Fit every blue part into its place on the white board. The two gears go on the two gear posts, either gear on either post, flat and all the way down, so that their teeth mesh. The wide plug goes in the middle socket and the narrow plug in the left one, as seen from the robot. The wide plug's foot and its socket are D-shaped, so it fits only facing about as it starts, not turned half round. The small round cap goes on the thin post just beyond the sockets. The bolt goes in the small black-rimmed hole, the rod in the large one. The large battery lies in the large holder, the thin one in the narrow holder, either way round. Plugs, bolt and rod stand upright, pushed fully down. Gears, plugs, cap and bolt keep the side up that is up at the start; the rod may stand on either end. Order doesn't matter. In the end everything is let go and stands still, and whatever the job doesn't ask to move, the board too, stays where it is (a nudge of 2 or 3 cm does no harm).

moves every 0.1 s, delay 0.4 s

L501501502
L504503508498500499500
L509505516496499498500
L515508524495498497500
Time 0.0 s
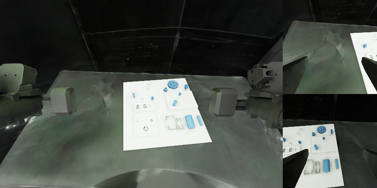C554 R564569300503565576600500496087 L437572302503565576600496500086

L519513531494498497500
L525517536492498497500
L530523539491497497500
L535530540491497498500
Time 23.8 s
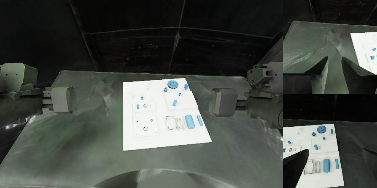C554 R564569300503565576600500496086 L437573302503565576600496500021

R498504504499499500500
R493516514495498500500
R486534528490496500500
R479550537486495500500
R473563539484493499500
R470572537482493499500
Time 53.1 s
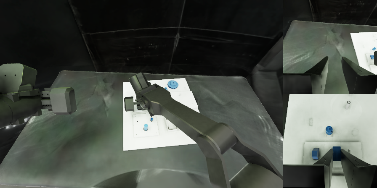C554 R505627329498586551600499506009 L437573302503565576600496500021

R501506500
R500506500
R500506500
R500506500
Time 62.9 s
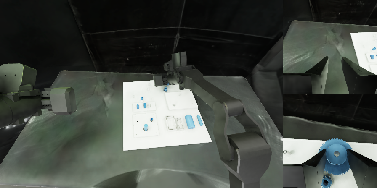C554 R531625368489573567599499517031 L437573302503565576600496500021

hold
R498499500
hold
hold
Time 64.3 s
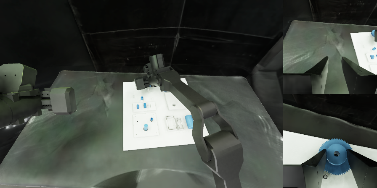C554 R512626366481573565596500528031 L437573302503565576600496500021

R500504500
hold
hold
hold
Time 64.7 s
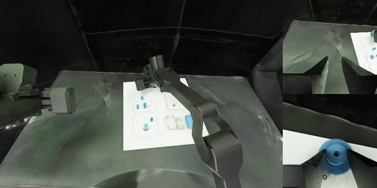C554 R512628366481573566596500528031 L437573302503565576600496500021

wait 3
R500503500
R500504500
R501505501
R500504500
R501504500
R500505500
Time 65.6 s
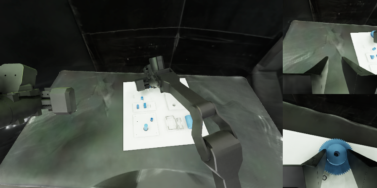C554 R512629366481573566596500528031 L437573302503565576600496500021

R500504501
R501505500
R500502500
R500501500
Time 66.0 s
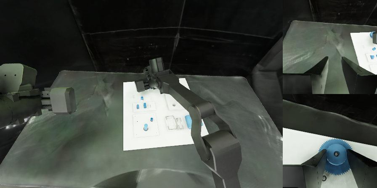C554 R512631366481573565596500528031 L437573302503565576600496500021

hold
hold
hold
hold
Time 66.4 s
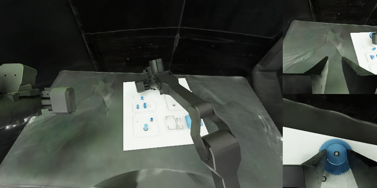C554 R512632366481573565596500528031 L437573302503565576600496500021

hold
hold
R500501500500500500514
R500501499500500500513
R501501500500500500508
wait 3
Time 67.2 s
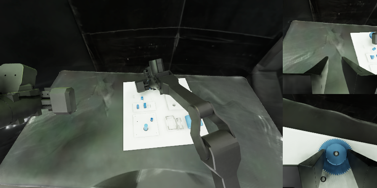C554 R512632366482573565596499528041 L437573302503565576600496500021

hold
R500495498
R501488496
R501485495
R501488497
R500495498
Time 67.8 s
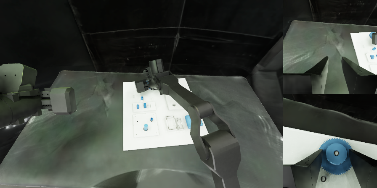C554 R512632366482573565596499528042 L437573302503565576600496500021

hold
hold
hold
hold
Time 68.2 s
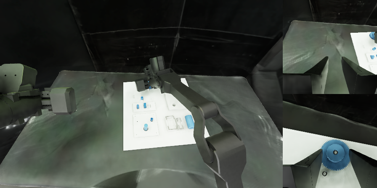C554 R513628365482573565596499528042 L437573302503565576600496500021

hold
hold
hold
hold
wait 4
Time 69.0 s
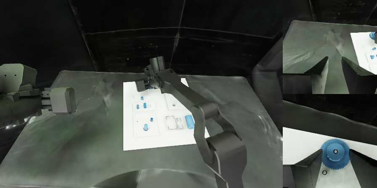C554 R513628365482573565596499528042 L437573302503565576600496500021

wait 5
R515499494497502499500
R549498480492507498500
R573498464487511497500
R563499465489510497500
R529500482495505499500
R504501495
hold
hold
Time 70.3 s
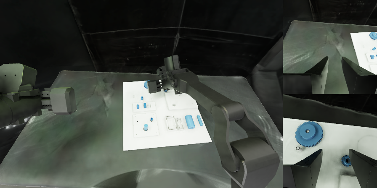C554 R532626356490581558598499518042 L437573302503565576600496500021

hold
hold
hold
hold
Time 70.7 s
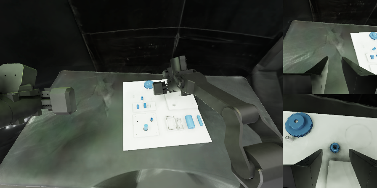C554 R536626353492582556599499515042 L437573302503565576600496500021

R500502502500500500489
R499504503499500500489
R498504505
R498503504500500500505
R498503504
R499502504
R499502504
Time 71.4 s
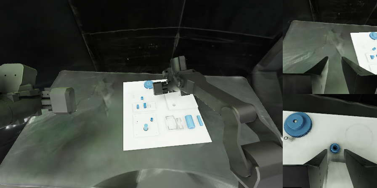C554 R536627353492583556599499515030 L437573302503565576600496500021

R499503503
R498503502
R499504502
R499503502
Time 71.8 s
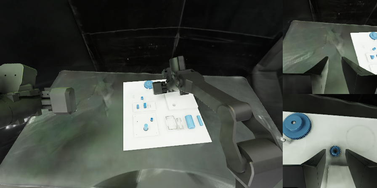C554 R535628355492583556599499515031 L437573302503565576600496500021

R500504503
R500504503
R500504503
R499502501
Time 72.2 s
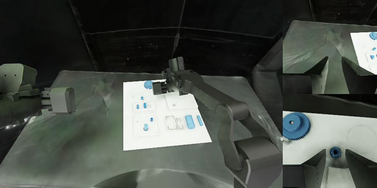C554 R535630356492583556599499515031 L437573302503565576600496500021

hold
hold
hold
hold
